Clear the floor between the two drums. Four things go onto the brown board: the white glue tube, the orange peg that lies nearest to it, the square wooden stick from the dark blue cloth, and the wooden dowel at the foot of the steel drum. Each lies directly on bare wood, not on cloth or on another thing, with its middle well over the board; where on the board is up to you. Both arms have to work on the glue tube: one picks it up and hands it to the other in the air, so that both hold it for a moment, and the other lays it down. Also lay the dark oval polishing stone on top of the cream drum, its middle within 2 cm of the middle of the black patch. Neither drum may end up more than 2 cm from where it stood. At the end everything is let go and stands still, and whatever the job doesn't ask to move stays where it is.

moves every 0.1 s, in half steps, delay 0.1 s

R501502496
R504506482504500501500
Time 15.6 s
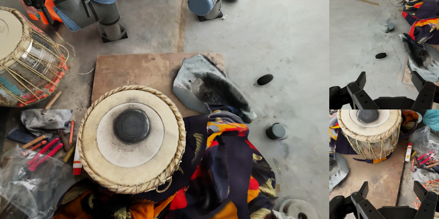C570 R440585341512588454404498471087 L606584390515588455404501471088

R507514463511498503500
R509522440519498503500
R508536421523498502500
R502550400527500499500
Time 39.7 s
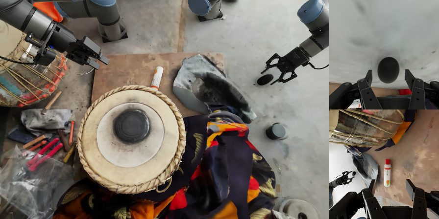C570 R447628339565575488427567514062 L624684359444576468549500413066

L500508500
L500506500
L501502502502502499460
L501500502502502499460
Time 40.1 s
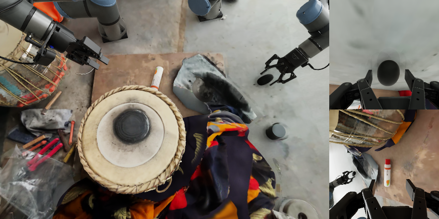C570 R447628339565575488427567514062 L624685359444577469548500413065

L500500500500502500460
L500500500500500500460
L500500500500500500460
L501500502500500500460
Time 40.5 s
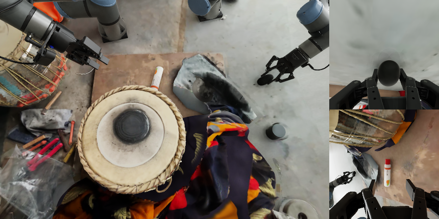C570 R447628339565575488427567514062 L624685359444577469548500412044

L501500502500500500460
hold
hold
hold
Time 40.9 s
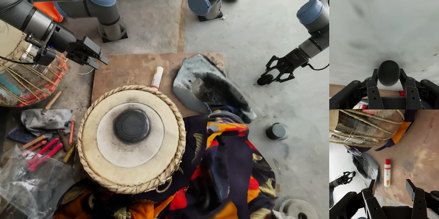C570 R447628339565575488427567514062 L624685359444576469548500412044

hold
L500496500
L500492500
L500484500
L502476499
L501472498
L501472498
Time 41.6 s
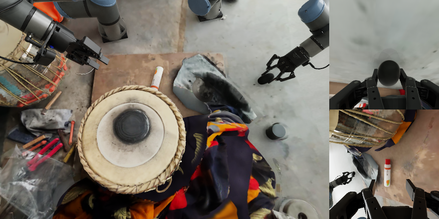C570 R447628339565575488427567514062 L624683360443576469548500412044

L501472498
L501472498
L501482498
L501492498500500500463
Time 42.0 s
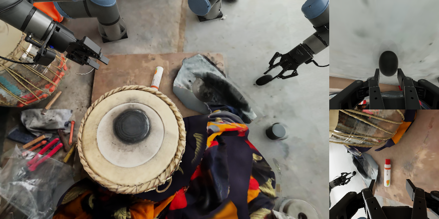C570 R447628339565575488427567514062 L624678360443577469548500412033

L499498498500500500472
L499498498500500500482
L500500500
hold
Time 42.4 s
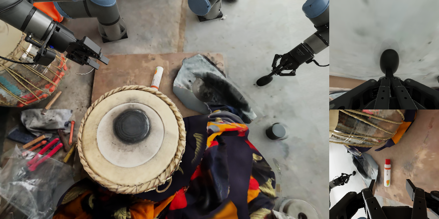C570 R447628339565575488427567514062 L624678360443577469548500412000

hold
hold
L500500500500500500540
L500500500500500500540
L500500500500500500540
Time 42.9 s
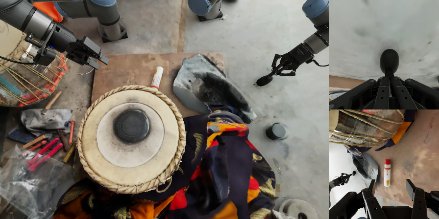C570 R447628339565575488427567514062 L624678360443577469548500412009

L500500500500500500540
L500500500500500500536
L500500500500500500522
L500500500500500500509
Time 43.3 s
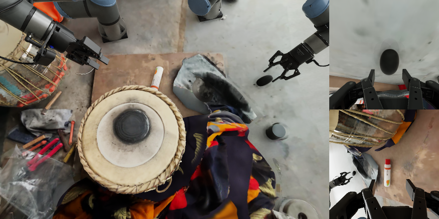C570 R447628339565575488427567514062 L624678360443577469548500412061

hold
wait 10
L498508499
L497516495500498500500
L494522493
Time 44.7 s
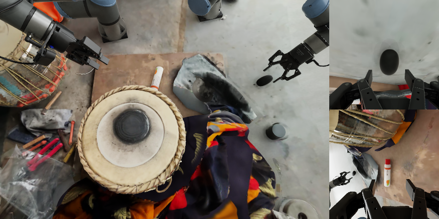C570 R447628339565575488427567514062 L624678359444577469548500412066

L494524493500496500500
L495524495
L495524495
L495520495
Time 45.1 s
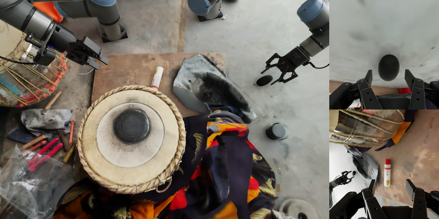C570 R447628339565575488427567514062 L623682358445577468550500413066

L493516498
L495512497
L496510499
L498508499
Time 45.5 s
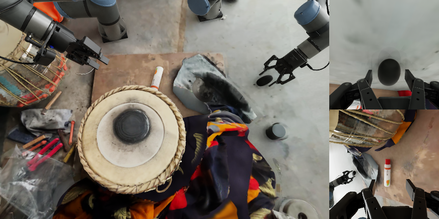C570 R447628339565575488427567514062 L622685358444577468550500413066

L498506499
L498504499501498502460
L498502501501498502460
L498502501500500500460
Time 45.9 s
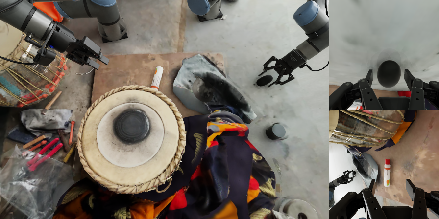C570 R447628339565575488427567514062 L622686358444577468550500413055

L500502500500500500460
L500502500500500500460
L498500501500500500460
L498500501500500500460
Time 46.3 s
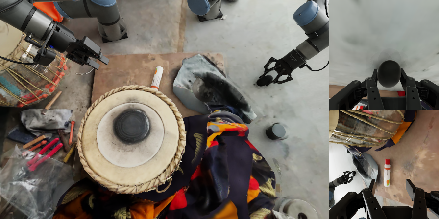C570 R447628339565575488427567514062 L622686358444577468550500413045

L499502502
L501502502
L501500502
L501500502
L499496502
L500494500
L500484500
L502478499
L502472499
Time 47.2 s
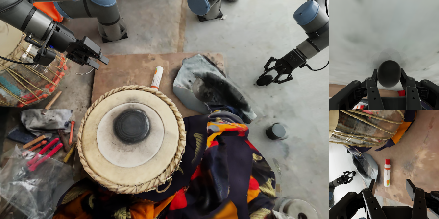C570 R447628339565575488427567514062 L622684358444577468550500413045

L502474499
L502472499
L502472499
L501482498
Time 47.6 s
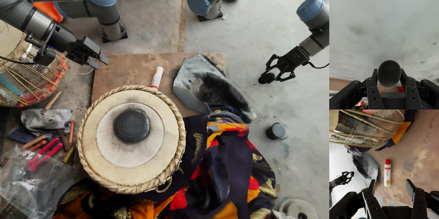C570 R447628339565575488427567514062 L621680358444577468550500413045

L501492498
hold
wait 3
L501490489
L495466458502502499490
